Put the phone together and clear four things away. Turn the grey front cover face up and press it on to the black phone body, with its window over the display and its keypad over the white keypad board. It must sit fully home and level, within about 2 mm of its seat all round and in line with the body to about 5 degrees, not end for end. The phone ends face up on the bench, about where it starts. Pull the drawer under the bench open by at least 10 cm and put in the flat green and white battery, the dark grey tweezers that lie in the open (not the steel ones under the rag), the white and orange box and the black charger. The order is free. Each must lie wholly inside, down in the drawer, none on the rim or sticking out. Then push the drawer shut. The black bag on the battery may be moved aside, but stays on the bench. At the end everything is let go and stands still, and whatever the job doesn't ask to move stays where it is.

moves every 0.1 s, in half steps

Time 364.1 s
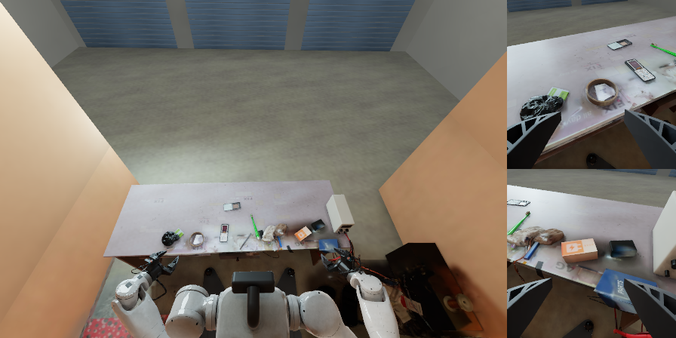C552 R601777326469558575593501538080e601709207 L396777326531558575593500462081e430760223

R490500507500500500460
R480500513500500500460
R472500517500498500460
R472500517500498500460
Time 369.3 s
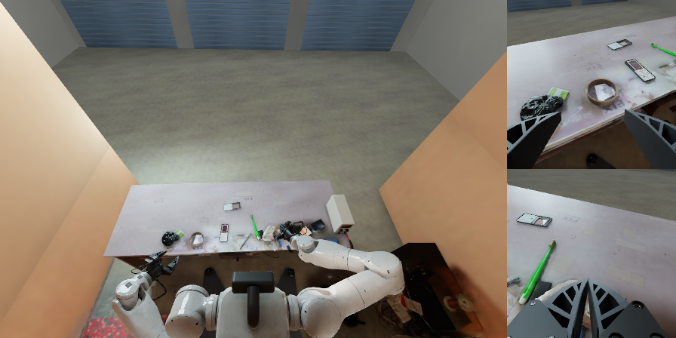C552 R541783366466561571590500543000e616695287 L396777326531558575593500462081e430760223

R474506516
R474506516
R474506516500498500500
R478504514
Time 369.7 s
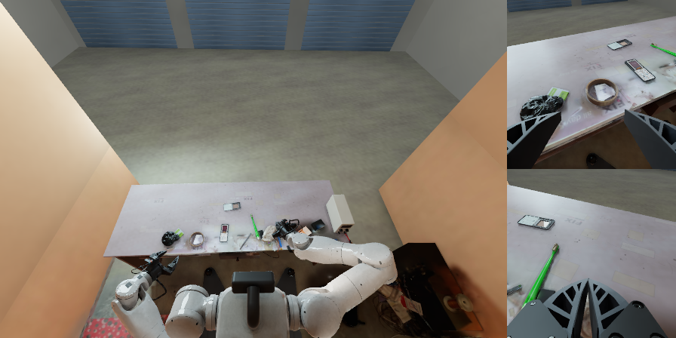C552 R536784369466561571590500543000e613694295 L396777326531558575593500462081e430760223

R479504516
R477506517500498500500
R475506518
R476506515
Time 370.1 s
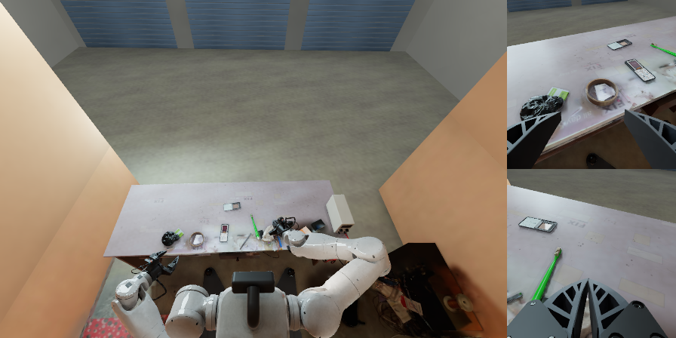C552 R532785372465561571590500544000e610694300 L396777326531558575593500462081e430760223

R474506516
R474506516497498499500
R474506516
R478506514
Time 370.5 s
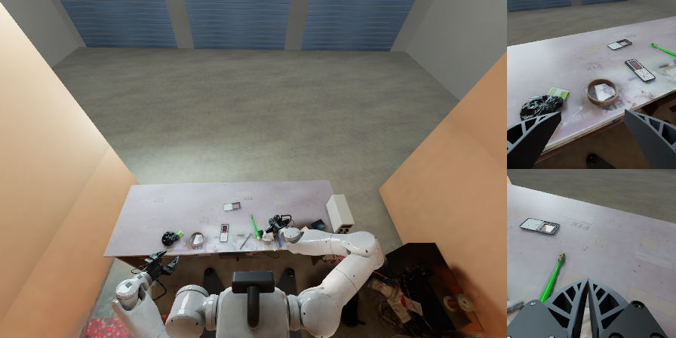C552 R527786376465562570589500545000e605695305 L396777326531558575593500462081e430760223

R478508514
R477506517
R475506518
R474506516
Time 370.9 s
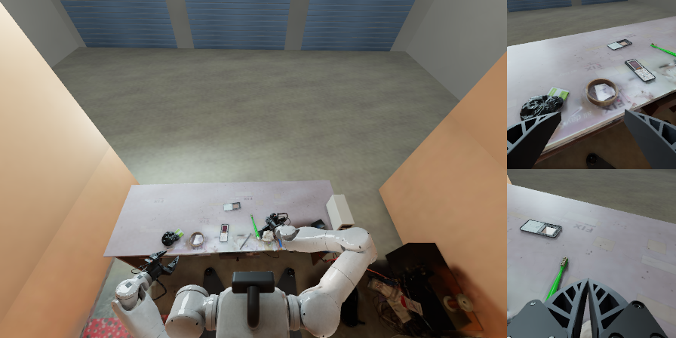C552 R522788379465562570589500545000e601696310 L396777326531558575593500462081e430760223

R474506516
R474506516
R475508518
R476506515500498500500
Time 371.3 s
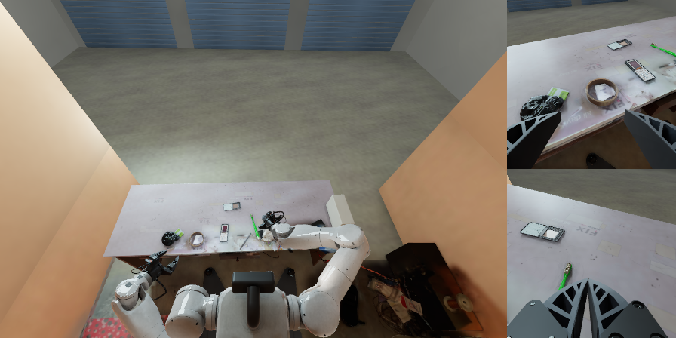C552 R517789382465562570589500545000e597698314 L396777326531558575593500462081e430760223

R476506515
R476508515
R476510515
R474508516
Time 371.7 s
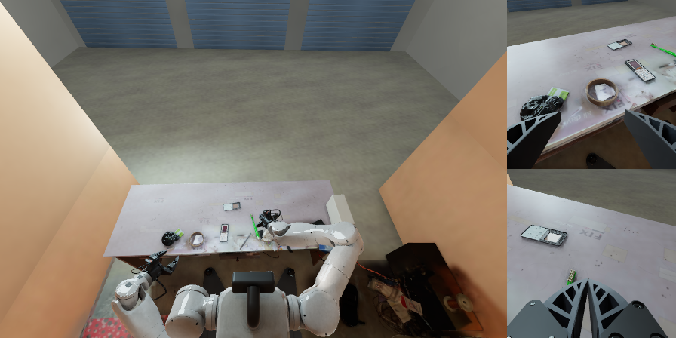C552 R513790385464562570589500546000e593699317 L396777326531558575593500462081e430760223

R474508516497498499500
R474508516
R475508518
R475508513
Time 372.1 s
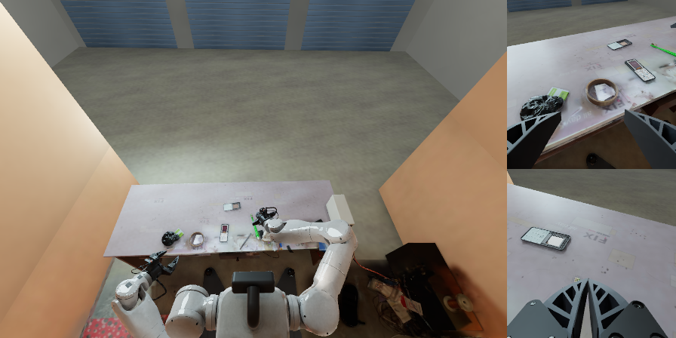C552 R508792389464563569589500546000e588701320 L396777326531558575593500462081e430760223

R477508512
R475508513
R474510516
R474510516
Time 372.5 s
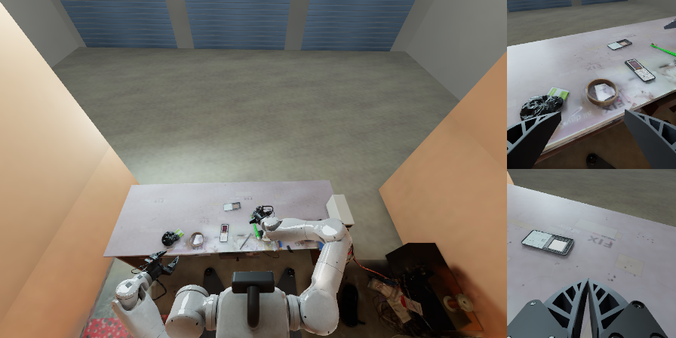C552 R504793392464563569589500546000e584702322 L396777326531558575593500462081e430760223

R474510516499498498500
R473508514
R473508514
R475510513
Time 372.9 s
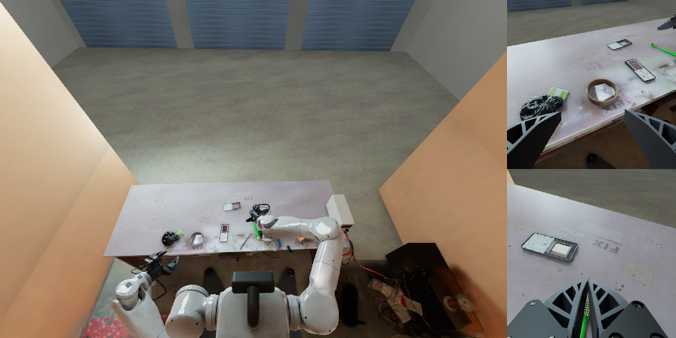C552 R499795395464563568588499547000e579704325 L396777326531558575593500462081e430760223

R479510512
R481506511
R483506510
R483506510
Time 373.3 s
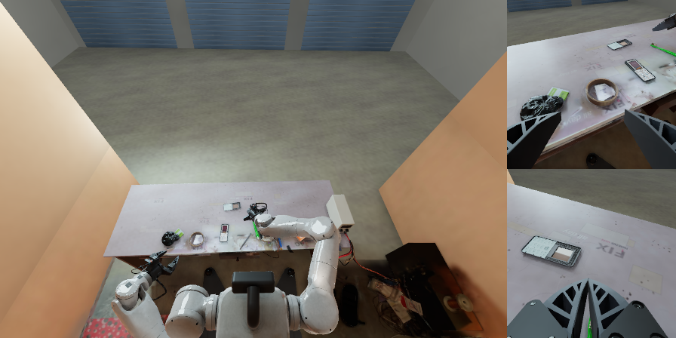C552 R495796397464563568588499547000e575706326 L396777326531558575593500462081e430760223

R484508509498498501500
R485506507
R490504507
R489504505
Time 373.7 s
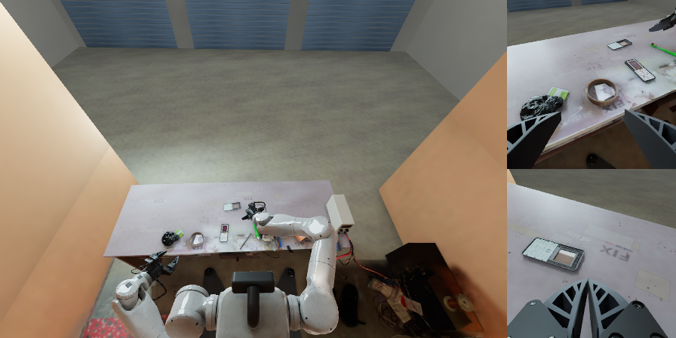C552 R493797399463564568588500548000e573707327 L396777326531558575593500462081e430760223

R489506505
R490506502
R490504502
R491504504
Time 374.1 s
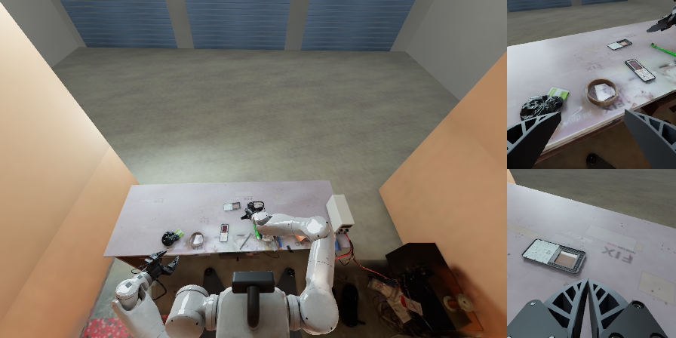C552 R491798400463564568588500548000e571708327 L396777326531558575593500462081e430760223

R491504504
R493504503
R493504503
R491504504
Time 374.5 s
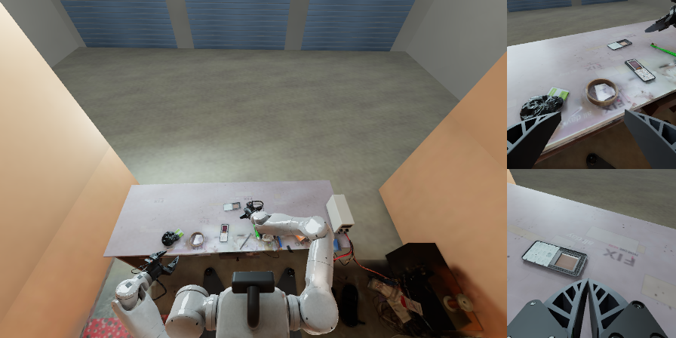C552 R490798401463564568588500548000e570709327 L396777326531558575593500462081e430760223

R490504502
R490504502
R491504504
R495504502
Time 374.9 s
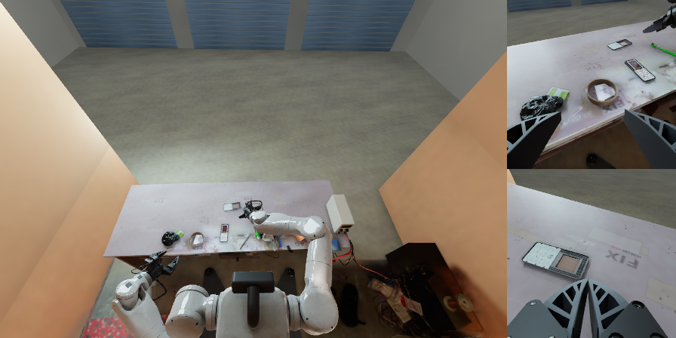C552 R488799402463564568588500548000e568710328 L396777326531558575593500462081e430760223

R496502500
hold
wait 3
R493504510499498498500
R487506519
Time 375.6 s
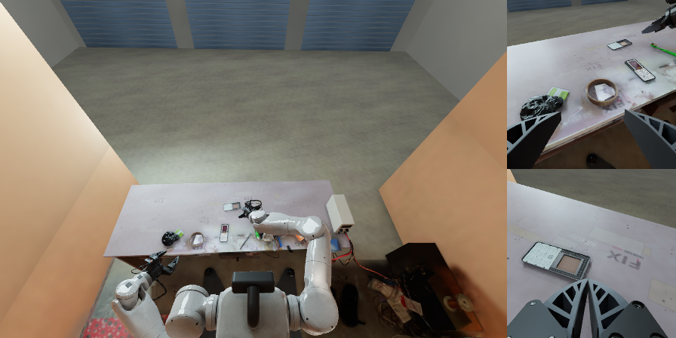C552 R487799403463564567588500548000e566710328 L396777326531558575593500462081e430760223

R485504524
R485506524
R483506525
R483506525
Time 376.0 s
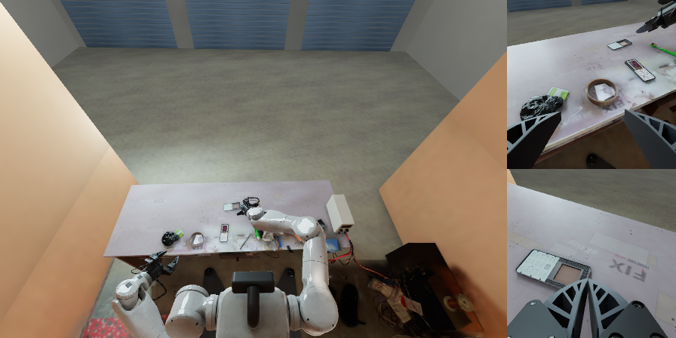C552 R484800408463564567587499549000e561712329 L396777326531558575593500462081e430760223

R482506523
R485506524
R484508523
R485508524500498500500
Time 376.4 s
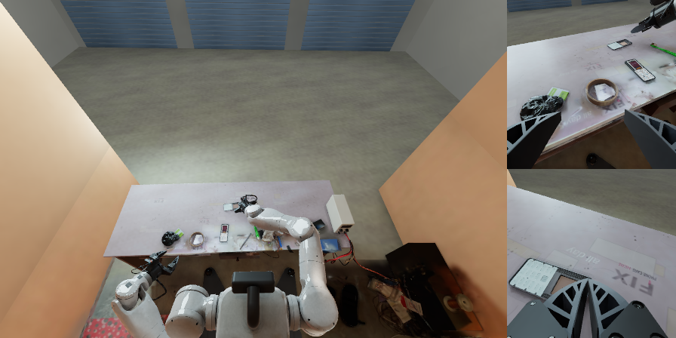C552 R481802413463564567587500549000e556715329 L396777326531558575593500462081e430760223

R484508523
R485508526
R483508525
R489506516
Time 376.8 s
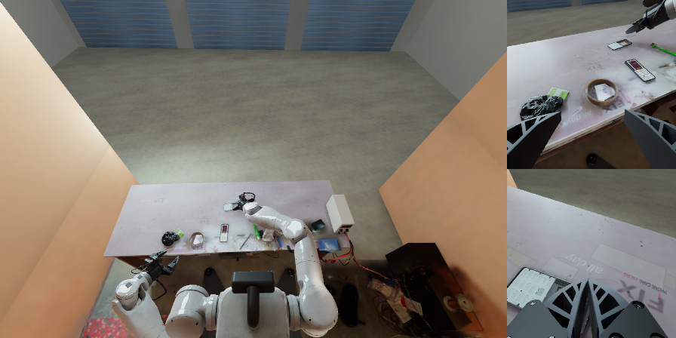C552 R478804417462565567587500549000e550719328 L396777326531558575593500462081e430760223

R489508516
R488514518
R485516520
R486516522
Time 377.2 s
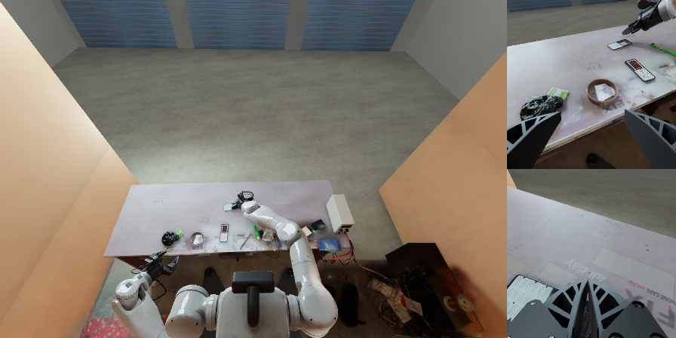C552 R476806420462565566587500549000e544722327 L396777326531558575593500462081e430760223

R491510515
R496514511
R496524511
R497526508
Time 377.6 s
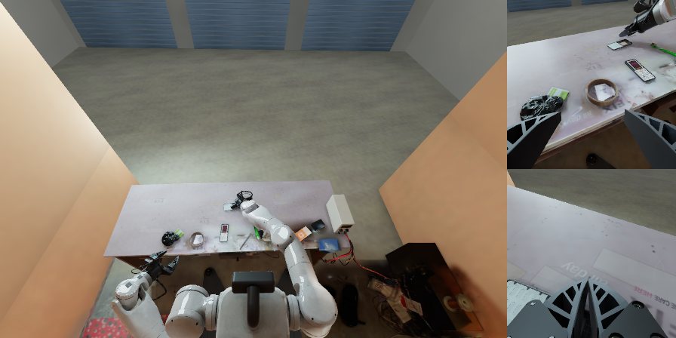C552 R474810423462564566587500549000e538726324 L396777326531558575593500462081e430760223

R498514495
R501504482
R499500474
R501498473
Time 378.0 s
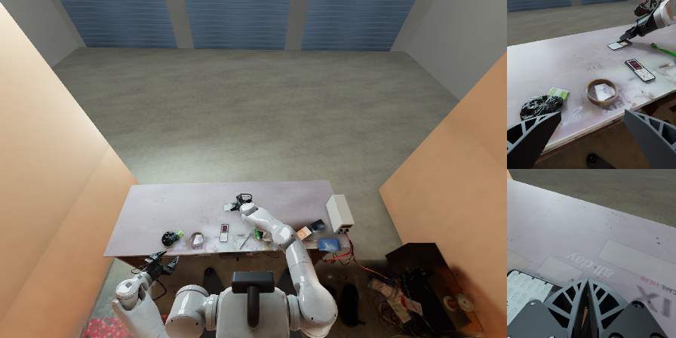C552 R474811419463564567587499549000e540726325 L396777326531558575593500462081e430760223

R500500471
R500500470
R499502474
R499502474
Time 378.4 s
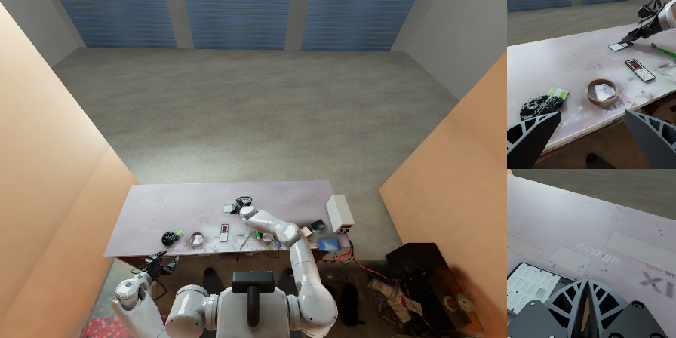C552 R474811414463564567587499549000e545724326 L396777326531558575593500462081e430760223

R501500473
R501500469
R501500469
R500500480
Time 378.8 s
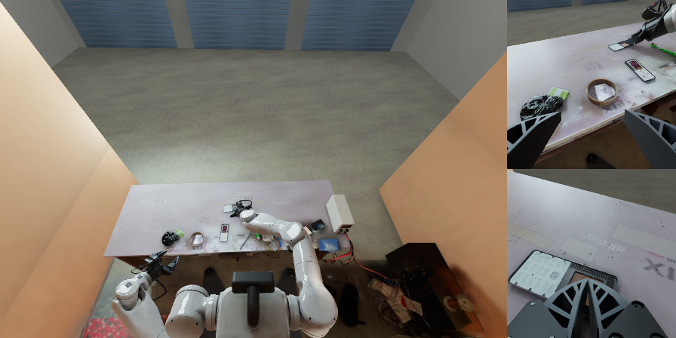C552 R474811409463564567587500549000e549722327 L396777326531558575593500462081e430760223

R500484489497486497500
R499468492495474494500
R503460497497470493540
R499466494495468494540
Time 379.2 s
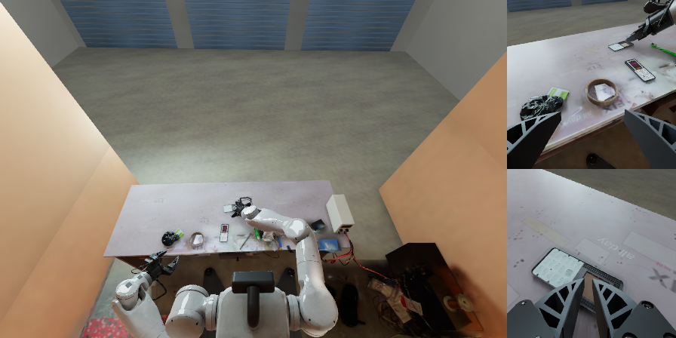C552 R472806406453569556576499564020e553716329 L396777326531558575593500462081e430760223

R500474489494468492540
R501474493496470491540
R500480491497470493537
R500484491497470493522
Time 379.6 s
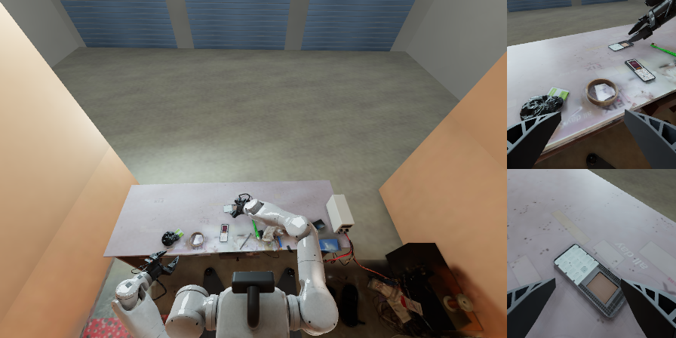C552 R472802403446573541560499580076e553711330 L396777326531558575593500462081e430760223

R500492491497476493507
R500494496498482495500
R500496496498484495500
R500496496498486495500
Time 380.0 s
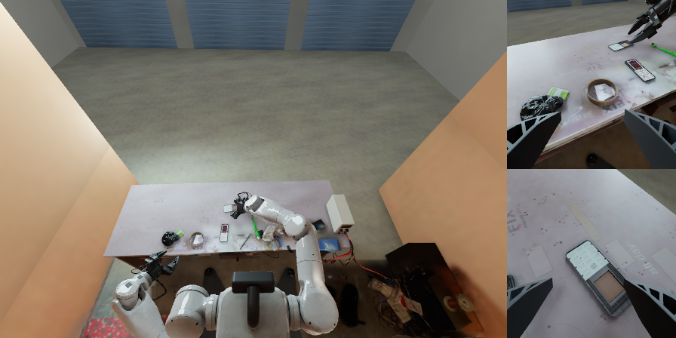C552 R471801401444576532548499588079e551709330 L396777326531558575593500462081e430760223

R499496498499492498500
R501498497499490498500
R500498496498486496500
R500498496500484496500
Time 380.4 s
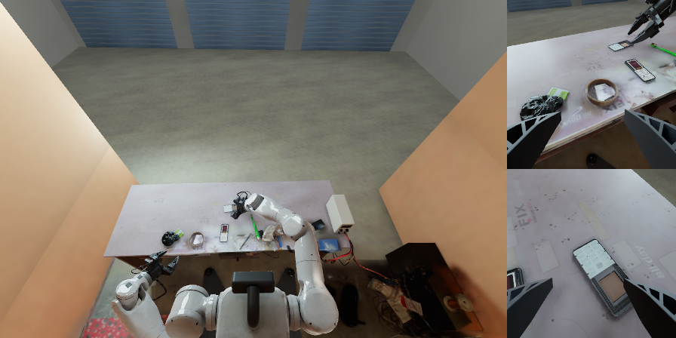C552 R471801399442578525540500591079e549709330 L396777326531558575593500462081e430760223

R498498495498484496500
R499498498498490496500
hold
hold
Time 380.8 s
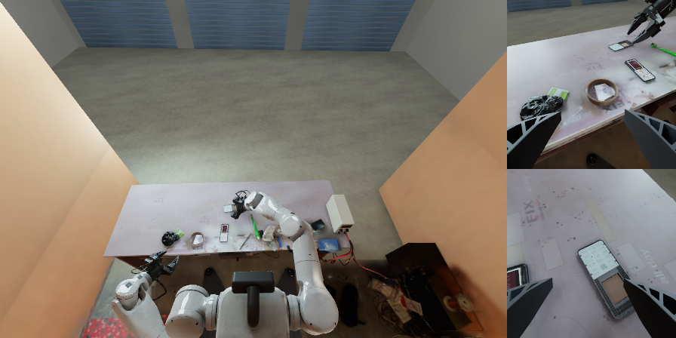C552 R471800399442579522535500594079e547709330 L396777326531558575593500462081e430760223

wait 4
R502504499
R501506497
R501510497
R501510497
R501510497
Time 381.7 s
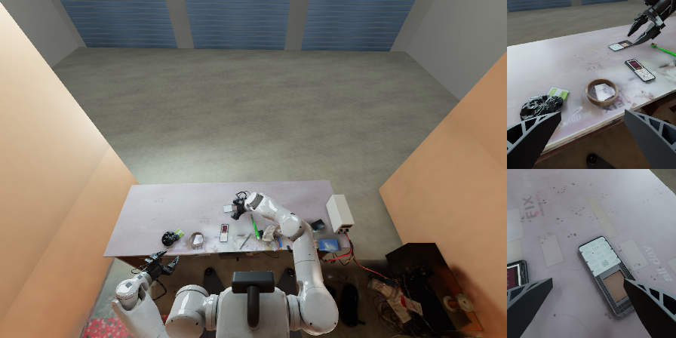C552 R471802398443579521535500594079e547710330 L396777326531558575593500462081e430760223

R500508500
R502510499
R501510497
R501508497
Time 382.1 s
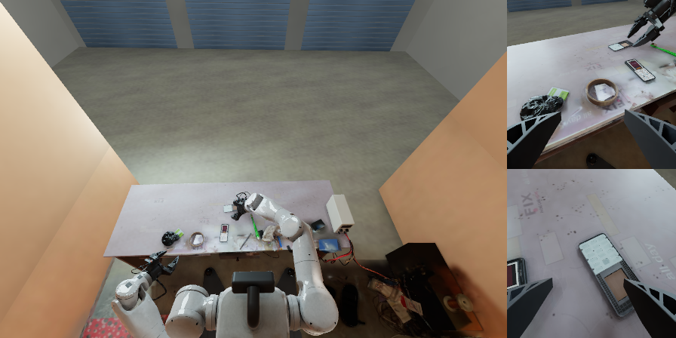C552 R471804398443579521535500594079e547711329 L396777326531558575593500462081e430760223

R499508498
R499510498
R501510497
R501508497
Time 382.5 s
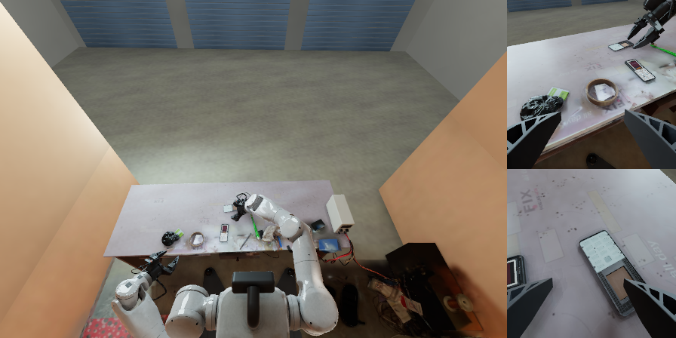C552 R471806397443579521535500594079e547712329 L396777326531558575593500462081e430760223

R501508497
R501510497
R502510499
R501506502
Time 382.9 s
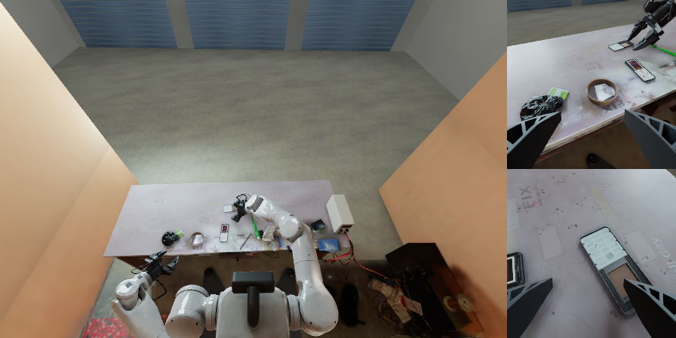C552 R472807397443579521535500594079e547713329 L396777326531558575593500462081e430760223

R500506500
R497508499
R499510498
R500510500
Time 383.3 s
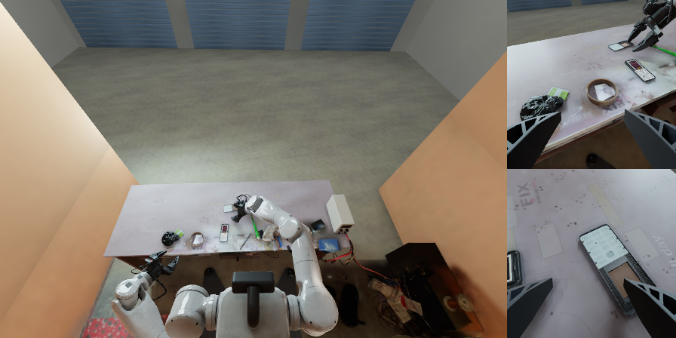C552 R472809397443579521535500594079e546714329 L396777326531558575593500462081e430760223

R500508500
R498508501
R497506499
R497506499
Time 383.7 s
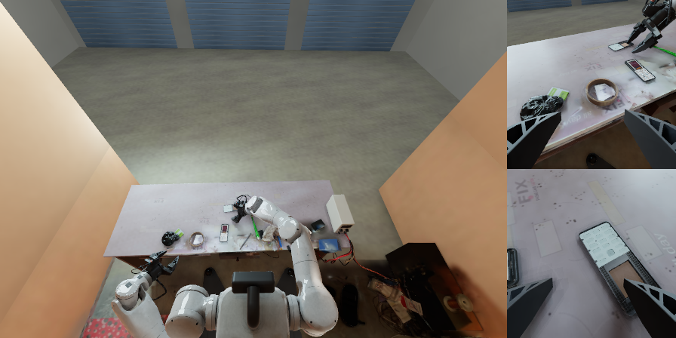C552 R472810397443579521535500594079e546716329 L396777326531558575593500462081e430760223

R500506500
R500508500
R500508500
R497508499
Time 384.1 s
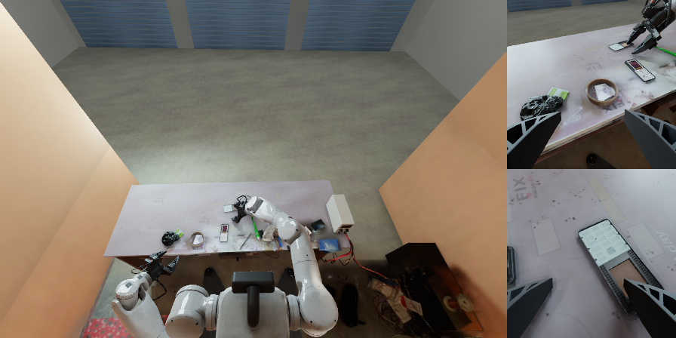C552 R472811397443579522535500594079e545717328 L396777326531558575593500462081e430760223

R497508499
R499508494
R500500500
hold
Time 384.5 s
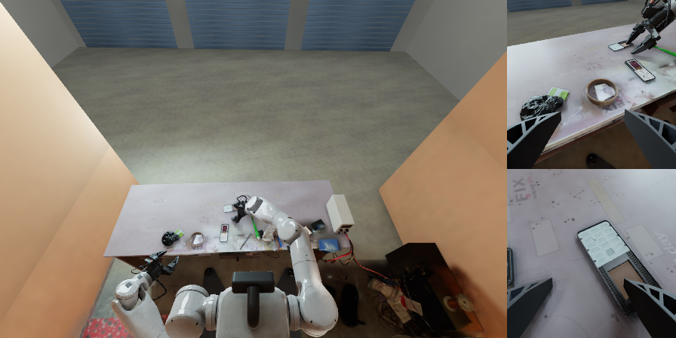C552 R471811398443579522535500594079e545717328 L396777326531558575593500462081e430760223

hold
hold
hold
R501502488
R505504476
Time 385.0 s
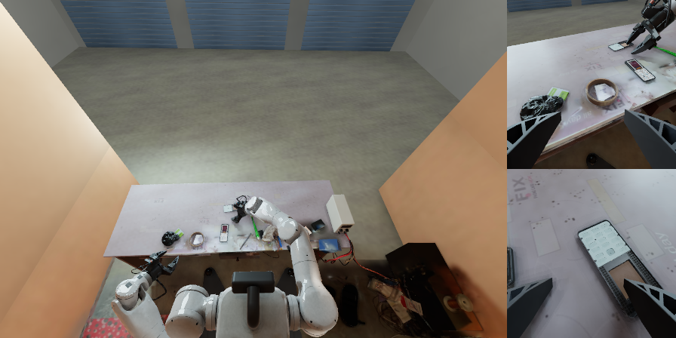C552 R471811397443579522535499594079e546716328 L396777326531558575593500462081e430760223

R505504467
R506504464
R502504475
R504504474
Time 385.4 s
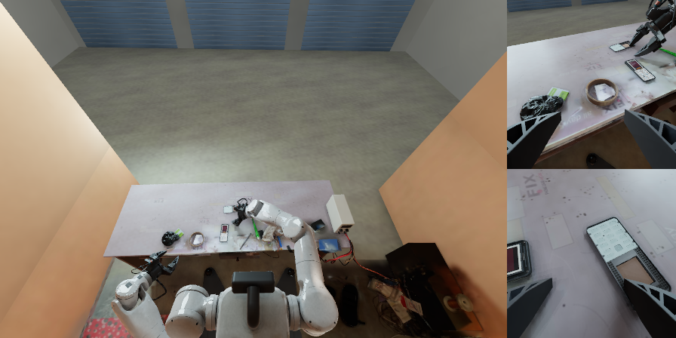C552 R472811392443579522535499594080e551713329 L396777326531558575593500462081e430760223

R504504470
R506504464
R505504463
R505504472
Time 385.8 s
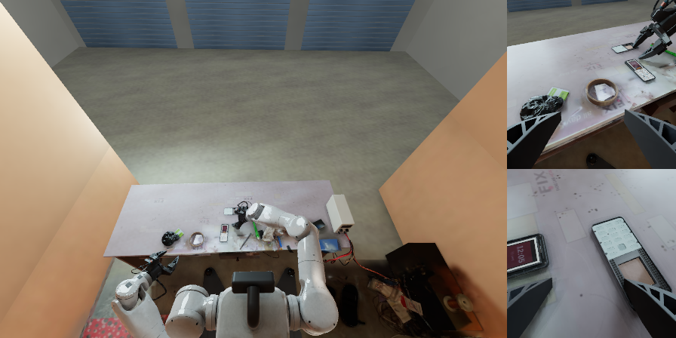C552 R473811387442579522535499594080e555711329 L396777326531558575593500462081e430760223

R504504470
R505504467
R505504467
R506476475
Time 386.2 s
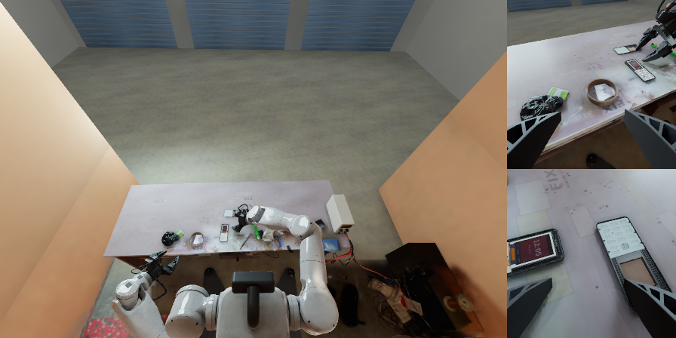C552 R474811382443579522535500594080e558709329 L396777326531558575593500462081e430760223

R504446481
R501448506503498501500
R500470524
R503488527501496502500
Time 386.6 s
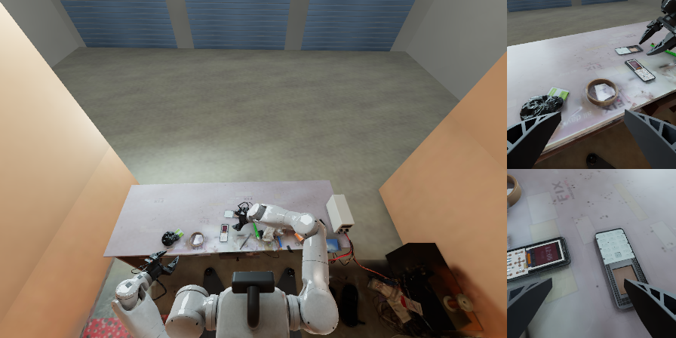C552 R475804383442579521533500594080e560705330 L396777326531558575593500462081e430760223

R501488528
R502490525502496499500
R500492520
R502492519500498500500
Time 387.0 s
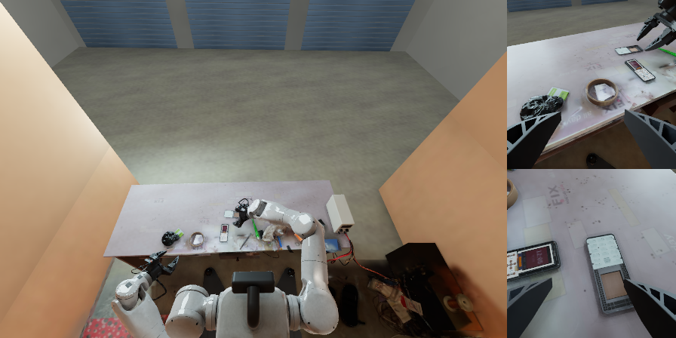C552 R475802387442579519531499595080e558705330 L396777326531558575593500462081e430760223

R502494519
R501496517500498500500
R499498513
R502498514503498501500
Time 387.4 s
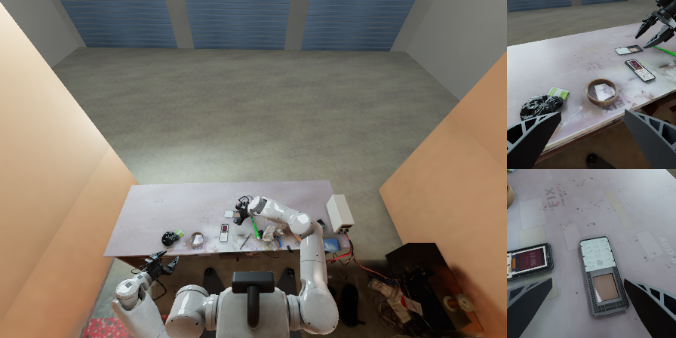C552 R475801390441579518529500596080e557706330 L396777326531558575593500462081e430760223

R501498513501496502500
R500498511
R500498511
R500498509
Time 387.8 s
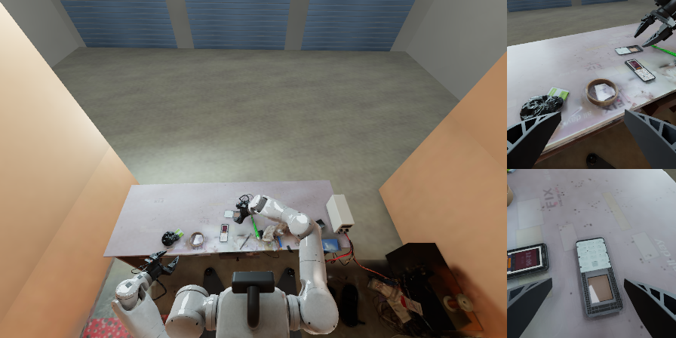C552 R475801392441579517528500596080e556706330 L396777326531558575593500462081e430760223

R500498509502498499500
R500498511
R500498511
R500498511500498500500
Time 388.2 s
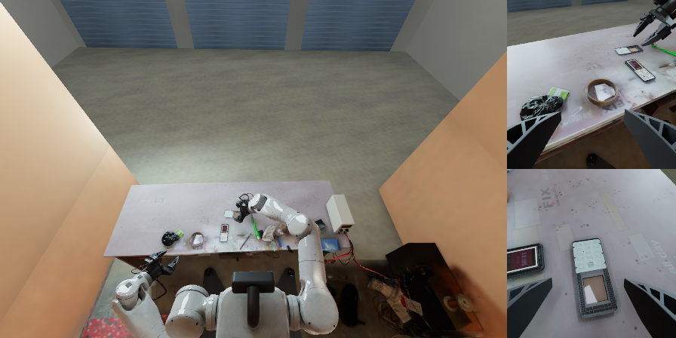C552 R476801393441579517527499596080e554707330 L396777326531558575593500462081e430760223

R500498509
R500498511
R500498511501498502500
R499498507
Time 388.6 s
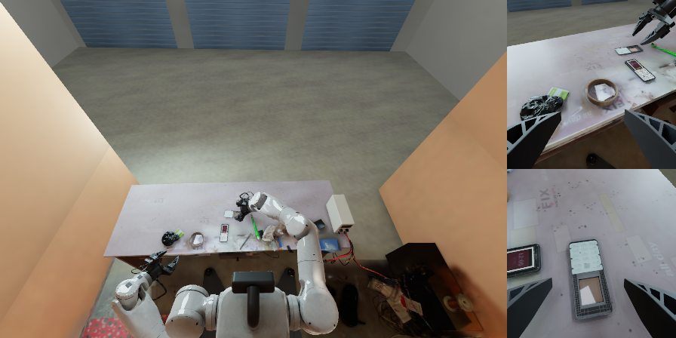C552 R476801395440579516526499597080e553708330 L396777326531558575593500462081e430760223

R500498504
hold
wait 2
R498512501
R498524501500496500500
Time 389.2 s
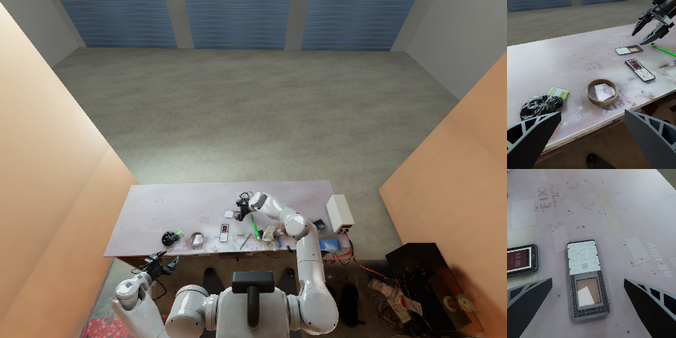C552 R475802396440578516525499597080e552710330 L396777326531558575593500462081e430760223

R498532501
R497530503500498500500
R497530503500496500500
R498530501
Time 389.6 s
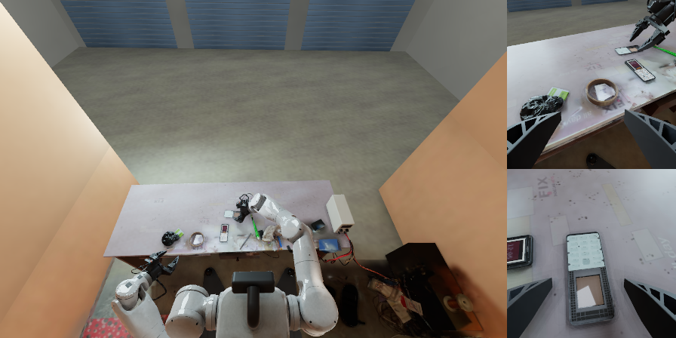C552 R475808396440579514522500598080e548715329 L396777326531558575593500462081e430760223

R499530503
R499528503500498500500
R499516503500498500460
R499506503502498499460
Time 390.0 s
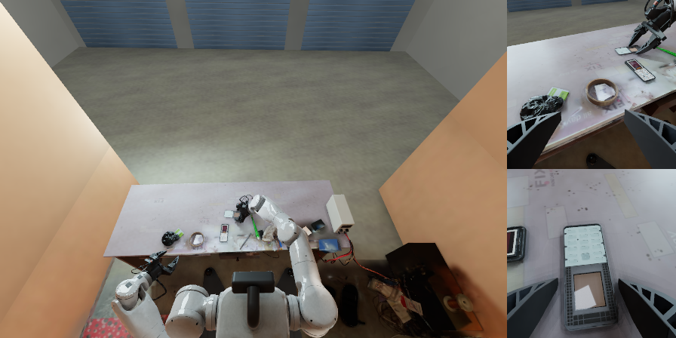C552 R475812396440579513521500598059e544720327 L396777326531558575593500462081e430760223

R501500502502500499460
R500500500500500500460
R501500497500500500460
R503502501500500500460
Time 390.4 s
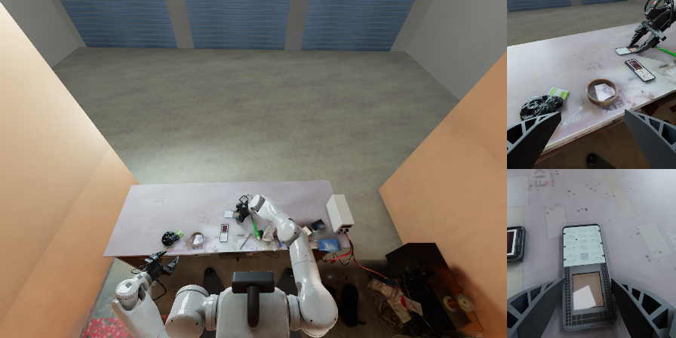C552 R475812396440579513520499598052e545719328 L396777326531558575593500462081e430760223

R504458498
R506414499
R523384498
R541388488
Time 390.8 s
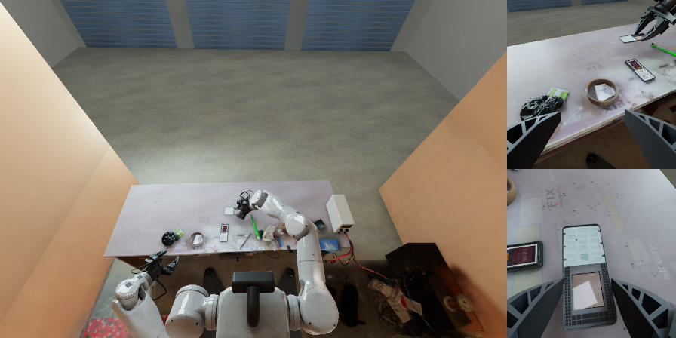C552 R478797395440579513520499598052e553707330 L396777326531558575593500462081e430760223

R531434491
R510474498
R500500496
hold
